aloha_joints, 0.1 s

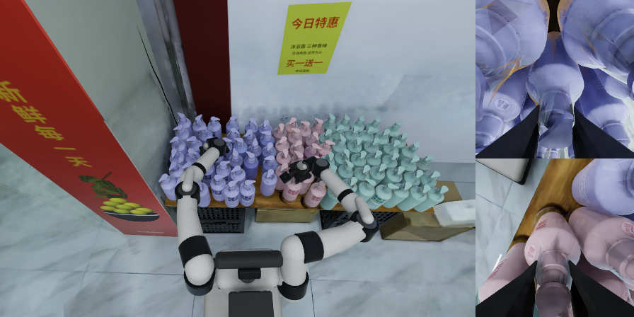R joints -59 66 -58 -99 -7 -7 -77, 447 -270 190, -3 8 -100, 89 46 0, 33. L joints -77 11 -74 -50 -4 54 -82, 550 178 194, -11 19 -98, -91 -42 2, 32. Camera -126 30 1308, 53 -1 -85, -2 -100 0
[-1.346, 0.199, -1.284, -0.871, -0.070, 0.950, -1.440, 0.35, -1.036, 1.160, -1.004, -1.722, -0.131, -0.119, -1.342, 0.37]

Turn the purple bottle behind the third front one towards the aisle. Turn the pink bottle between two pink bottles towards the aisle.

[-1.347, 0.200, -1.287, -0.875, -0.069, 0.953, -1.431, 0.55, -1.036, 1.160, -1.004, -1.722, -0.130, -0.120, -1.343, 0.54]
